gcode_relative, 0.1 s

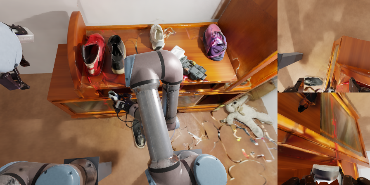R 420 102 564, 62 65 -45, -72 69 0, 44. L 340 351 991, -1 4 -100, 98 21 0, 87. Camera 66 -3 1420, 41 -5 -91, -7 -100 2

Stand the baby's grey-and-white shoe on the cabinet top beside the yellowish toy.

T1 G91 G1 X-3.8 Y-2.4 Z3.5 A-0.3 B0.3 C0.3 S4.8
T2 G91 G1 X0.0 Y0.0 Z0.0 A0.0 B0.0 C0.0 S87.6
